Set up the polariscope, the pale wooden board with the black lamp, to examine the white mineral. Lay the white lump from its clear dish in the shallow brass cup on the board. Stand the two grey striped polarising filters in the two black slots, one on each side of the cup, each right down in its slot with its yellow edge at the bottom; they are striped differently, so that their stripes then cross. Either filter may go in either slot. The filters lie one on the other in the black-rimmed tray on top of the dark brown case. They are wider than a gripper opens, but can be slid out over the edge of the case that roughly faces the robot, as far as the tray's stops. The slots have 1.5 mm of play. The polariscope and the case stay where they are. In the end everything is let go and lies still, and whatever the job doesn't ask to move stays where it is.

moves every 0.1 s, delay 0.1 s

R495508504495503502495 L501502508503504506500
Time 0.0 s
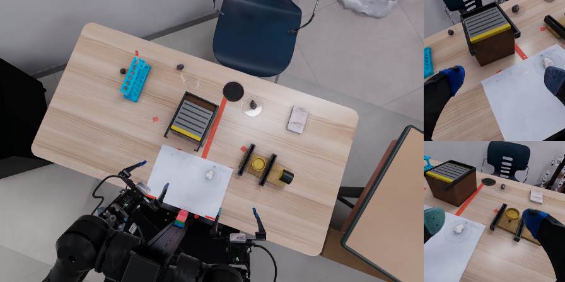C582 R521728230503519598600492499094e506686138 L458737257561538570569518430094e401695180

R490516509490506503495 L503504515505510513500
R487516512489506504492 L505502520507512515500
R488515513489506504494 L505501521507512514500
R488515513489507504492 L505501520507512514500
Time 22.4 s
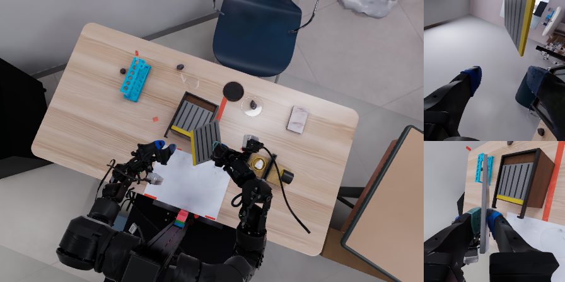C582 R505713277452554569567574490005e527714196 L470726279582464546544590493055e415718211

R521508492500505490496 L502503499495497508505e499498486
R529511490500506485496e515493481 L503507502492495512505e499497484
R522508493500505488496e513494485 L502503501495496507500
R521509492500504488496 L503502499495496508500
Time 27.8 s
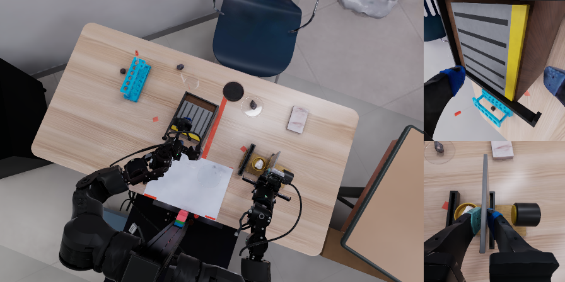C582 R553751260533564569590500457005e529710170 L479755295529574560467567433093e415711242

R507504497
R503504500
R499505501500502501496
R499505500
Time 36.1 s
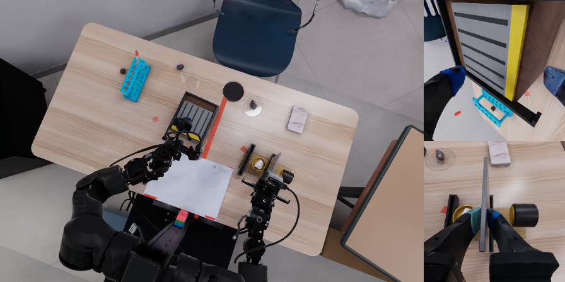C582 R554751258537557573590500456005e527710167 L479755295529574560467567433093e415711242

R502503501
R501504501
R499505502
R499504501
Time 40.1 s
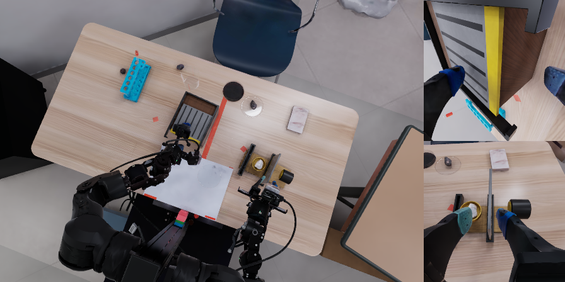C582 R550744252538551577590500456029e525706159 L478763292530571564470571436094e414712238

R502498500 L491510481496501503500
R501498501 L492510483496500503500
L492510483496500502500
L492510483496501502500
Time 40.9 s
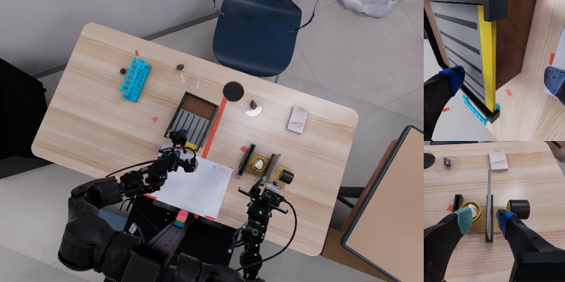C582 R550744252538551577590500456029e525706159 L475763286531571564470571436094e410712235

L495510490497501503500
L496510490496500502500
L496510490496500502500
L496510490496500502500
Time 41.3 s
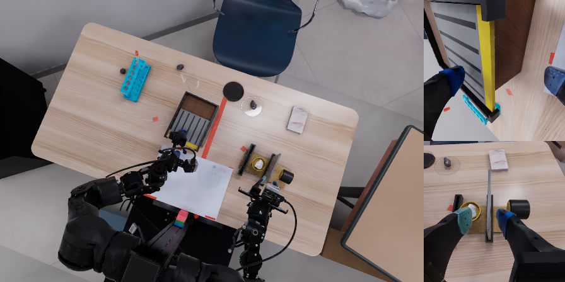C582 R550744252538551577590500456029e525706159 L475763286530571564470571436094e410712235

L496510490496500502500
L496510490496500502500
L496503495501500500495
L497496499506499498494
L498493501511498496487
L502492504514498494490
L504493503515498494484
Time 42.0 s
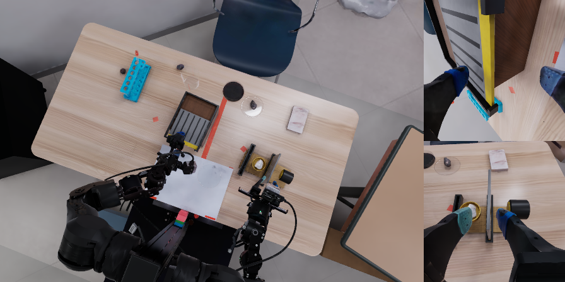C582 R550744252538551577590500456029e525706159 L474761286532562572474578444082e409712233

L504494502515497494488
L505495500515497493484
L504495501516497493489
L504496501516498494484
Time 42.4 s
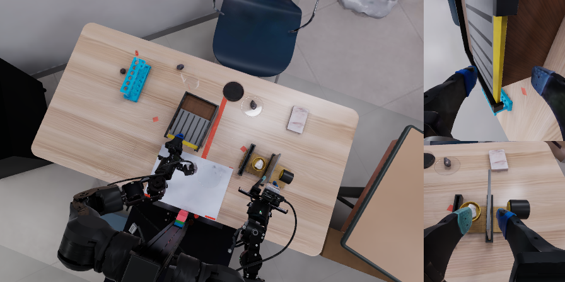C582 R550744252538551577590500456029e525706159 L475759288533541585484591462061e411714230

L504496501516498494488
L504495502516497494483
L504495501515497494489
L505494501515498494484
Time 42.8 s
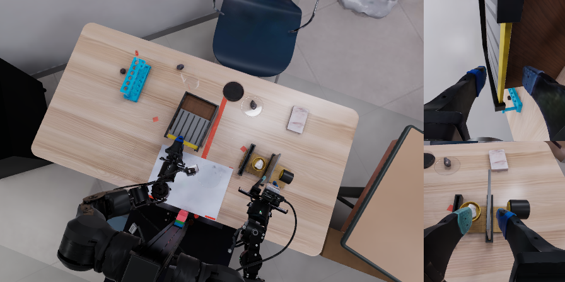C582 R550744252538551577590500456029e525706159 L476757288532517593493598484040e416717228

L504494503516498494489
L503497502510498496494e518504495
L503498503503499499500
L501497502501499499474
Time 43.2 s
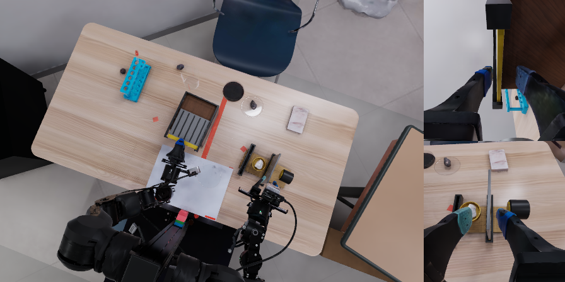C582 R550744252538551577590500456029e525706159 L476757288530501595498600499027e423719226

L503496501501501498474
L503497501501501498489
L502498501
L502499500
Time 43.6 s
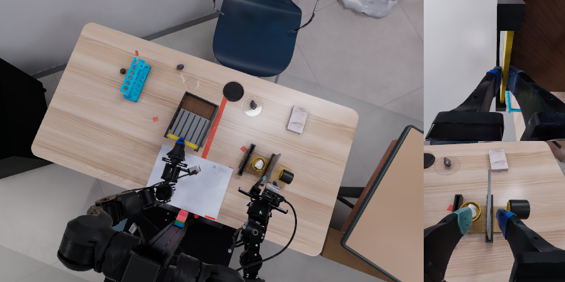C582 R550744252538551577590500456029e525706159 L476755289530500595500600501005e423719226

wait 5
R489492504500497506500 L501486500502500499496
R477483508499494513500 L502472501505500499496
R473476512500491515500 L502465501507503495496
R472474513501491515500 L501468499506505494496
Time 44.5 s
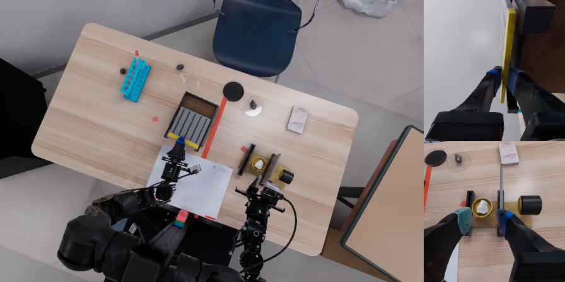C582 R544741253527558577591511460029e526706159 L477749289531496595500600504005e421718226

R474474513501492514500 L497475497505509493496
R473474513501491515500 L498478495504513491496
R474475513500491515500 L497481494504515491496
R474475513500492514500 L497481494504516490496
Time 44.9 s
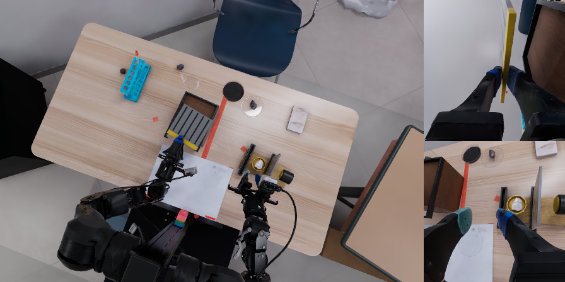C582 R532732258503563578590532471029e529707163 L478740288545486588511599510005e414716226

R475474513501492514500 L491483495502513489496
R474475513501492515500 L487483496502512489496
R474476512500492515500 L487482497503512490496
R473477512500492516500 L492481496504514490496
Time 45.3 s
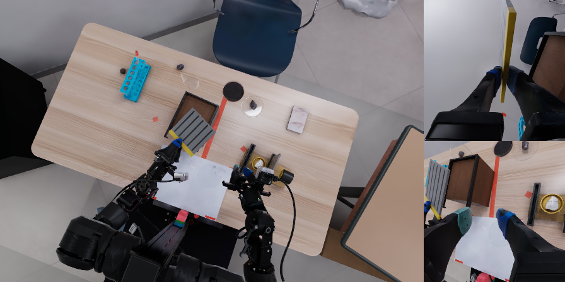C582 R521723262480562576584551481029e532709171 L478734284563477574527596507005e416718211

R472477512500492516500 L495480495505515490496
R473478512499493516500 L494482497504515491496
R475479512500493515500 L495483498504514493496
R479483510500494512500e489509525 L497485498504512494496e504501506
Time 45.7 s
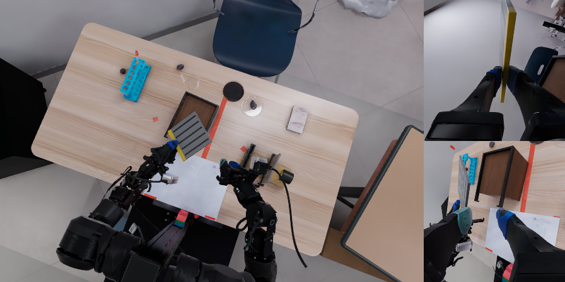C582 R510714266458555572572569489029e533712181 L476727281573464558542591502005e414717212

R483487508499495510500e488508521 L499488497503510495496e510504501
R491492506500498506500 L497492503502503496496
R494493506500499505500 L497493503502502497496
R491493504500498506500 L498492501502504496496
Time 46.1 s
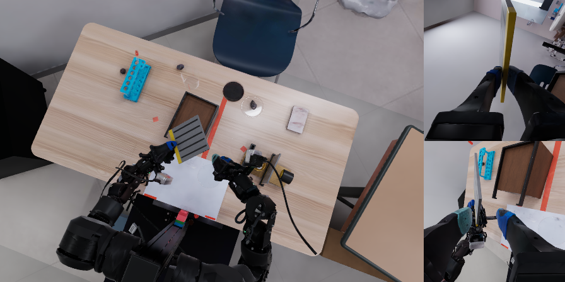C582 R504709268448551569564577492029e530714188 L476724279578458547548588499005e415718214

R491493504500497505500 L499492500502505497496e510503500
R492495504499498504500 L499494501502503498496e512503498
R493495504500498504500 L497493503502501497496
R492495503500498504500 L497494502501502498496
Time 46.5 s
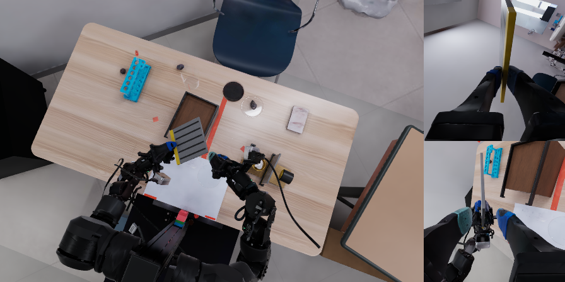C582 R501707269443548567559580494029e529714191 L476722278579455541551586497005e418719214

R493495503500498504500e492503508 L498494502501503498496
R493495503500498504500e491503509 L498494501502503498496e506501503
R498497504 L498496503e505501501
R501498503 L498496504
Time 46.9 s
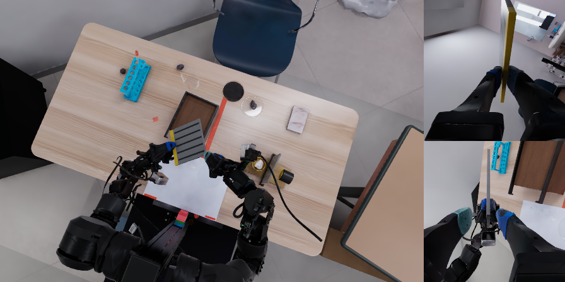C582 R498705270438545564555583495029e527715193 L476721278580453537553585495005e419719215

R501499502 L499497503
R501499502 L499498502
R501499502 L499498502
R501499502 L499497502
L499498502
L499499502
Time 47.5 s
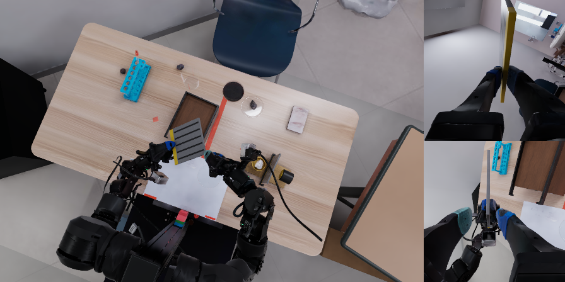C582 R498705270438544565555583495029e527715194 L475721278580452537553585495005e419719215

hold
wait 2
R494505506
R489509512
R485510513500499501495
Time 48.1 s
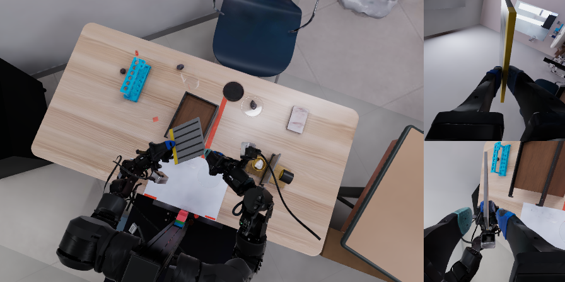C582 R497706272439545565555584494029e526715194 L475720279580452537553585496005e419719215

R487508511501499501495
R489507509
R493504505
R495503504
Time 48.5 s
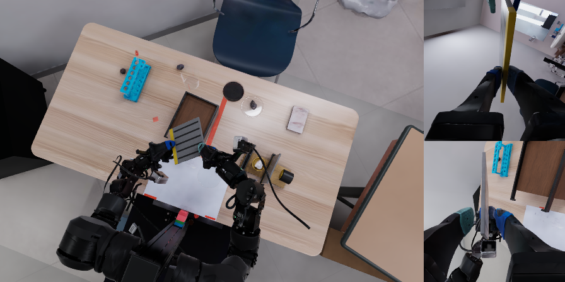C582 R493709276438544565553584494025e523716197 L475720279579452537553585496005e419719215

R495503505
R493504505
R493503504
R494504504
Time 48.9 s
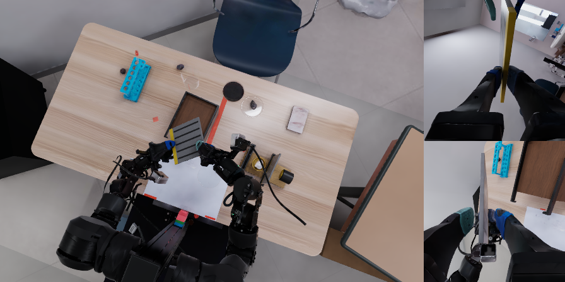C582 R491710278438544565553584494025e522716198 L475720279579452537553585496005e419719215

R494503505
R496502503
R497500501501500500475
R498500500501500500475
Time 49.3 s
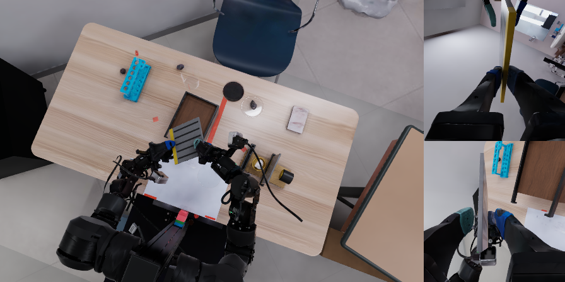C582 R490711279438544565553584494018e521716199 L475720279579452537553585496005e419719215

R498500500501499500489
hold
hold
hold
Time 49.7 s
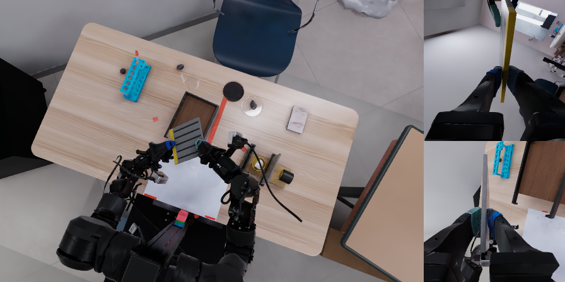C582 R490711280438543565553585495005e521716199 L475721279580452537553585495005e419719215

hold
hold
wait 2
L500500499500500500536
L501500499500500500536
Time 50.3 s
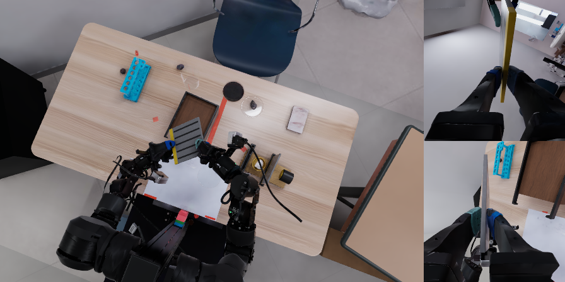C582 R490711280438543565553585496005e521716199 L475720279579452537553584496010e419719215

L501501499500500500525
L500502499500500501506
hold
hold
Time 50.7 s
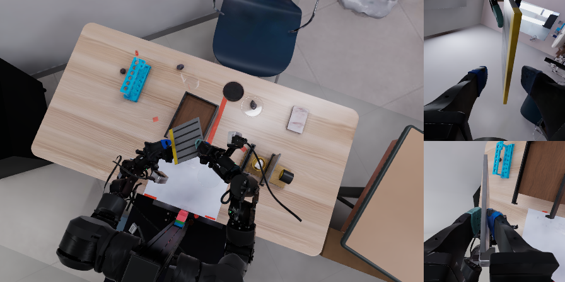C582 R490711280438543565553584495005e521716199 L475720279579451537554584496040e419719215

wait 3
R510496502500501499496 L494504498500500500505
R520491504 L488507496500500500505
R526497503500504492496 L484510496499500500508
R526507498499507487496 L483512496499500500506
R523514493499507484496 L490508497
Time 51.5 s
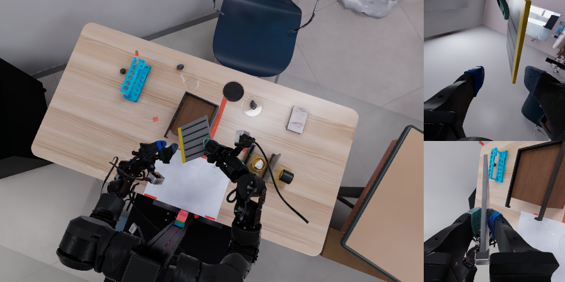C582 R497711281443547567559580493005e524715199 L471722278579450536555584497048e418719215

R520516491499507483496 L496504499
R521518491498508483496 L498501500
R521518491499507483496
R521518491499507483496
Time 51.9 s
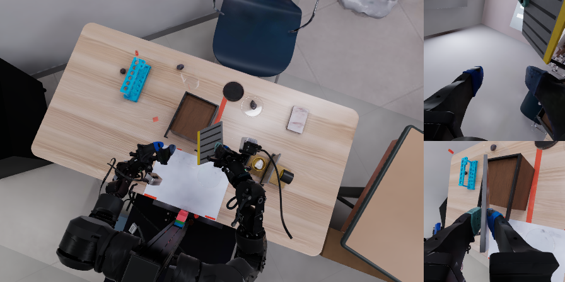C582 R507717278464560572576563485005e528714194 L470723277579451537554584496050e418719215

R520518491498508483496
R520517491499508483496e496502487
R520517491499507483496e492504487
R519518490498507484496
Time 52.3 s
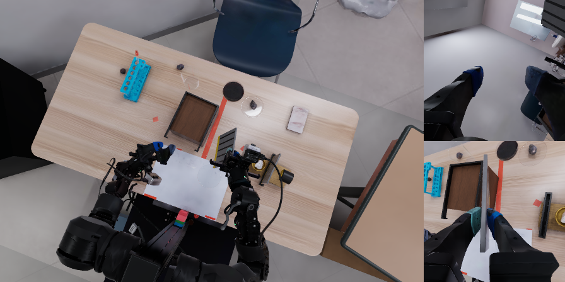C582 R517725274490568573588540474005e530714188 L469723277579451537554584497050e418719215

R519516492499507483496
R519517491499507483496
R521518491499507483496e483506487
R519520491499507485496e476508487
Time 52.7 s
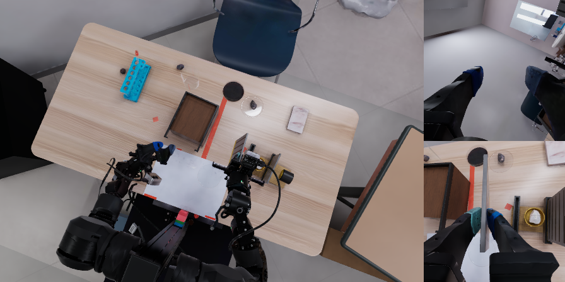C582 R525731271515568572592517465005e528714183 L469723277579451537554584497050e418719215

R515521492499507488496
R510513495499504493496
R504514498499502497496
R504515499500502497496e480505496
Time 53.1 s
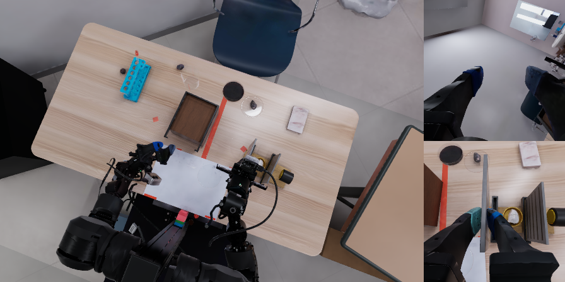C582 R531738269530565570591502459005e522716180 L469723277579451537554584497050e418719215

R503517497499502498496e476506495
R503514498
R504510500
R502508500
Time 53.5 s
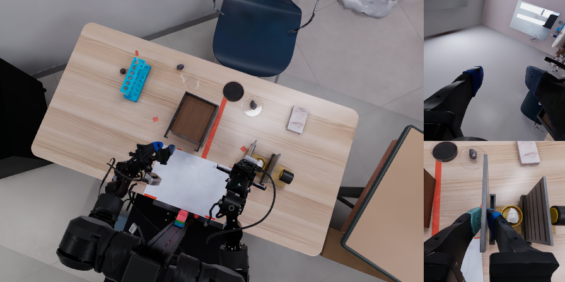C582 R532743268533565569590500457005e517717179 L469723277579451537554584497050e418719215

R501508500
R501508500e489502499
R501508500e488502499
R501507499
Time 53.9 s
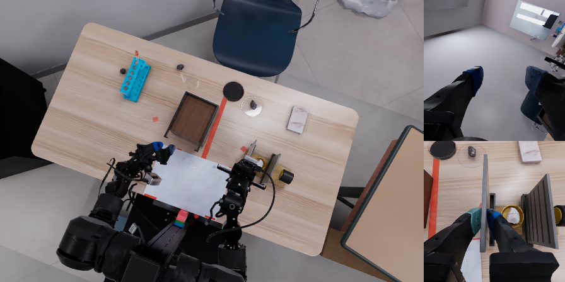C582 R532747269532565569590500457005e515718178 L469723277579451537554584497050e418719215

R502503499
hold
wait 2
R503502500
R504504500
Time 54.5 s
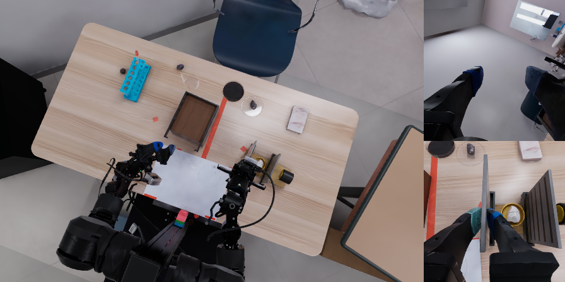C582 R533748269533565569590500457005e514718178 L469723277579451537554584496050e418719215

R505507499
R503506499
R502505499
R500505500
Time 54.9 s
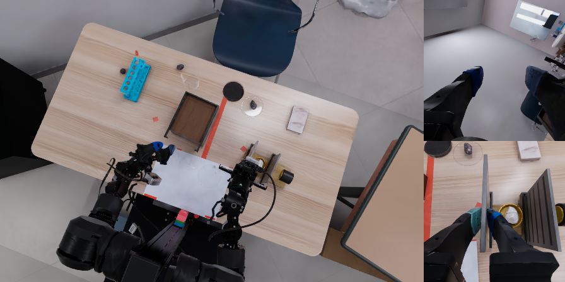C582 R534750269533565569590500457005e514718178 L469723277579451537554584496050e418719215

R501505500
R500505500
R500505501501501500496
R500504500
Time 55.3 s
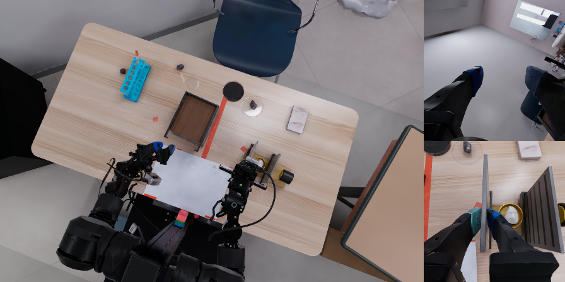C582 R534751269533564569590500457005e514718178 L469723277579451537554584496050e418719215

R500502499
hold
hold
R500502501
R500503503
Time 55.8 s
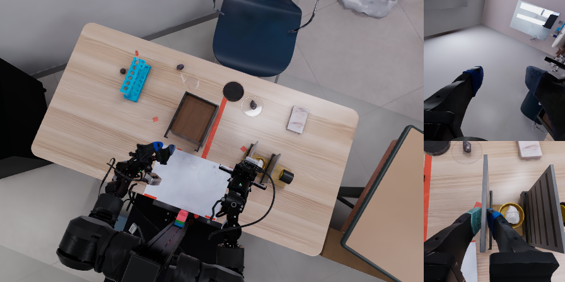C582 R534752269534564569590500456005e513718178 L469723277579451537554584496050e418719215

R500505502501501499496
R499505501503500499496
R498506498
R498506497502500499496
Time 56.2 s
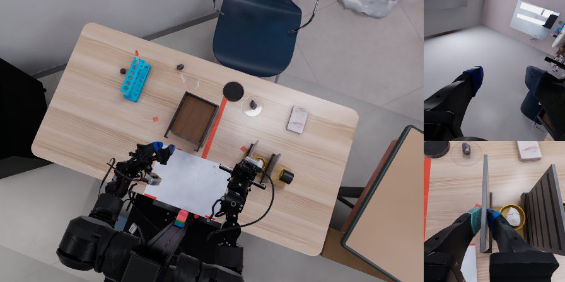C582 R534754269535562571590500456005e512718178 L469723277579451537554584496050e418719215

R497507497503500498496
R497508496502500499496
R498507497
R499504498
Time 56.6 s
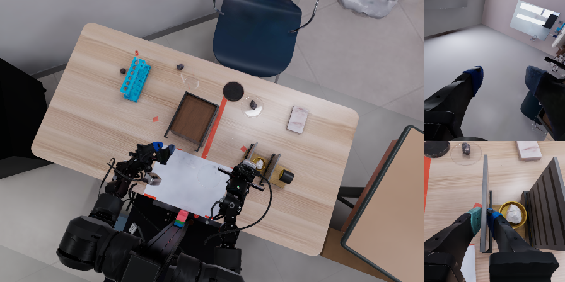C582 R534756268536558573590500456005e511718176 L469723277579451537554584496050e418719215

R499502499
R498502499
R498502499
R499502499
R499502499
R499502499
R499502499
R499502499
R499502499
R499501499
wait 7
R500501500500500500522
R500501500500500500522
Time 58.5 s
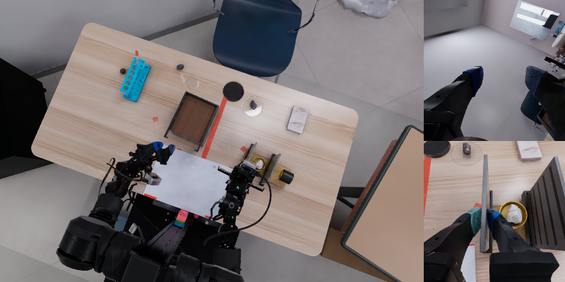C582 R534756268536559573590500456008e511718176 L469723277579451537554584496050e418719215

R501498502502500499515
R502495503
R502496502
R502497502
